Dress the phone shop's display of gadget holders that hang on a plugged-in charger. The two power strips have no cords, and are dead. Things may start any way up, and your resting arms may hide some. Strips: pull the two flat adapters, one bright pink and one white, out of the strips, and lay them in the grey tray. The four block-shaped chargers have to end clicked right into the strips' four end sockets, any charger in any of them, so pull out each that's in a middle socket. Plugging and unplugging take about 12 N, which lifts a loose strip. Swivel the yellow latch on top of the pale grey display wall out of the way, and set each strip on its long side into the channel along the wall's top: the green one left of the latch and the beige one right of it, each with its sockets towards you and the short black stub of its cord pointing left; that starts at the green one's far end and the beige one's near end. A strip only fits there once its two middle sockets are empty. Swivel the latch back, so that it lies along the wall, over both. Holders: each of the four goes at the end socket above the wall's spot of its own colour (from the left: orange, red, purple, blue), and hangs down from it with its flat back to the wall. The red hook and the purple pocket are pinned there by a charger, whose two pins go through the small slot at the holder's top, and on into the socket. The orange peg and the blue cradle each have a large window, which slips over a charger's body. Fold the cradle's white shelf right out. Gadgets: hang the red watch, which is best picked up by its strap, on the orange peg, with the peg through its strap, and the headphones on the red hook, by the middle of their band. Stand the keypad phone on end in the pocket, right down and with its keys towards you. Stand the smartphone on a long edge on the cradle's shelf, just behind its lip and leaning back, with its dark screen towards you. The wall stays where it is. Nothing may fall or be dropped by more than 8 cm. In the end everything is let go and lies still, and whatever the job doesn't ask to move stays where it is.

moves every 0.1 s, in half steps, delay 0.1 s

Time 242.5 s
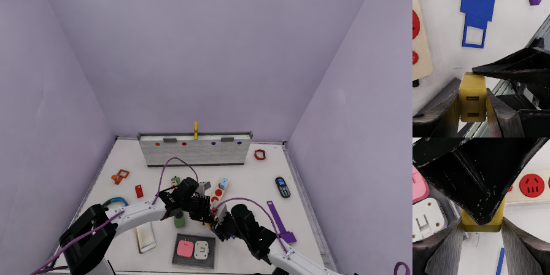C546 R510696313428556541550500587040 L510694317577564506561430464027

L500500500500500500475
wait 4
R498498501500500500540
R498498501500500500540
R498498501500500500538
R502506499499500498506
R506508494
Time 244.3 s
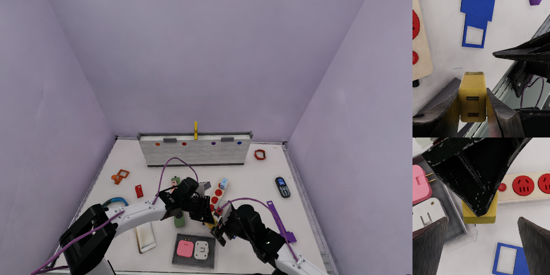C546 R514689312427552544551499586079 L510695317577564506561430464027

R593498481493508488500
R579514485489506485500
R577530493488508484500
R573538499488508484500
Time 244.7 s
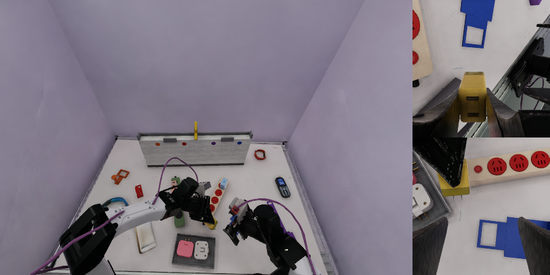C546 R527684313433552552559496580079 L510695317577564506561430464027

R577538509491512484500
R584538514492516486500
R582540510492514486500
R583540508493514488500
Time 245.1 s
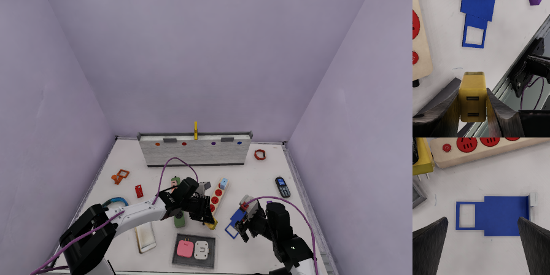C546 R540687317443557559568493573079 L510695317577564506561430464027

R554536497492506491500
R552538491492506493500
R556542486490508494500
R574546488489514493500
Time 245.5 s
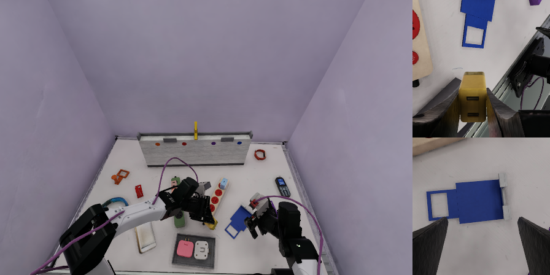C546 R552688320452558566575488565079 L510695317577564506561430464027

R584550482487520494500
R577554474488516495500
R574558469486516499500
R572560461486518499500
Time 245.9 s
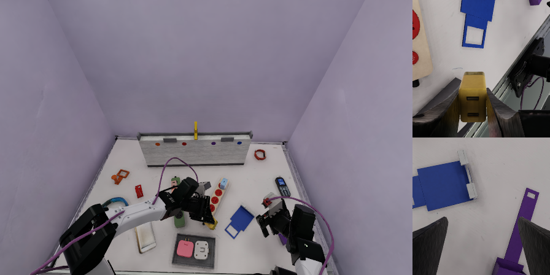C546 R568689322467559574584482551079 L510695317577564506561430464027

R565564453485518502500
R561564449486518504500
R531558457488508507500
R525558455489508509500
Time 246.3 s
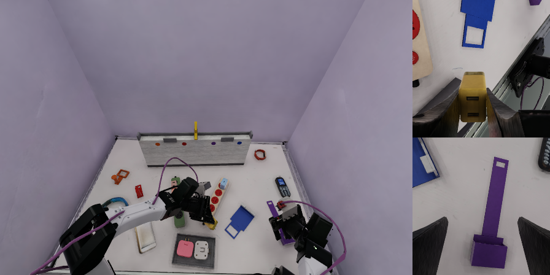C546 R583692318483560578591479536079 L510695317577564506561430464027

R521558456490508510500
R526558453490510510500
R521556456491510512500
R504556463491504512500
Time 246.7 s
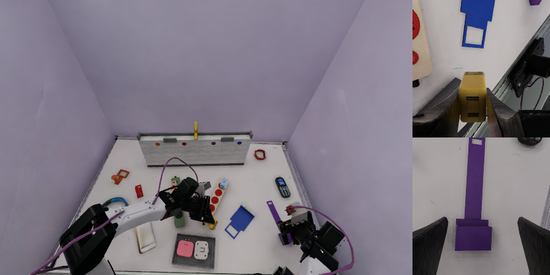C546 R593694314494561579594476526079 L510695317577564506561430464027

R493554467492502514500
R486552471493500516500
R483550475493500516500
R482548476494500517500
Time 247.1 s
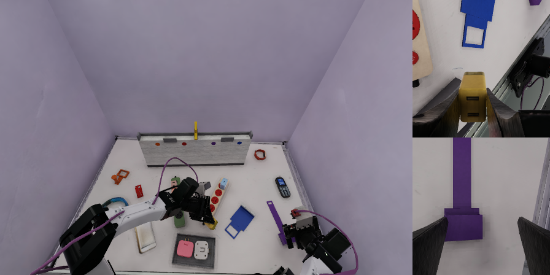C546 R598696311499561579594475521079 L510695317577564506561430464027

R479546480496500516500
R480548481497500515500
R477550483497498515500
R474546487497496515500
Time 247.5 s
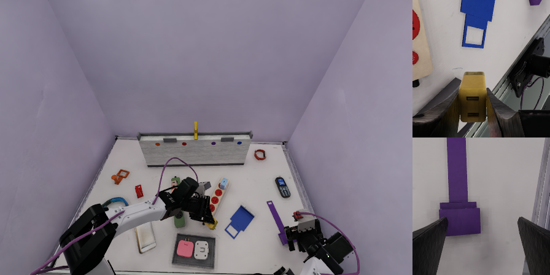C546 R599698309501562579595476518079 L510695317577564506561430464027

R473540490496494514500
R473534493498494513500
R473532493498494513500
R471532494497496515500
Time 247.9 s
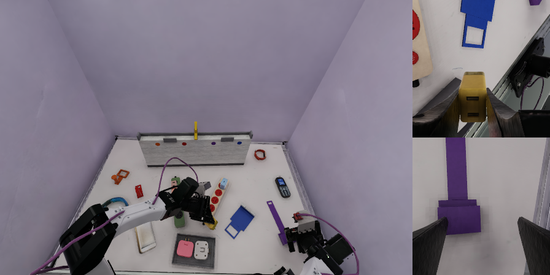C546 R600700309501562578595475518079 L510695317577564506561430464027

R470534492497496515500
R473530493496496514500
R481518495499498510500
R492504498
